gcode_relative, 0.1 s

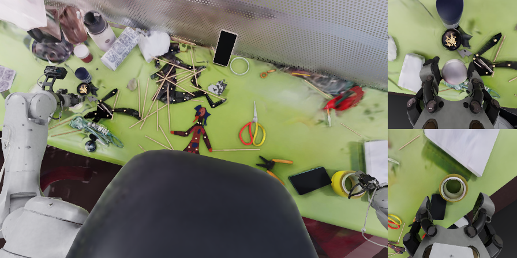R 288 -598 132, 30 -30 -91, -71 -71 0, 105. L 351 553 76, 42 6 -91, 15 -99 1, 61. Camera 178 8 960, 18 5 -98, 25 -97 0

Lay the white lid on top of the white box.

T1 G91 G1 X0.0 Y0.0 Z0.0 A0.0 B0.0 C0.0 S105.8
T2 G91 G1 X-2.4 Y5.4 Z0.1 A0.1 B0.0 C0.8 S45.5
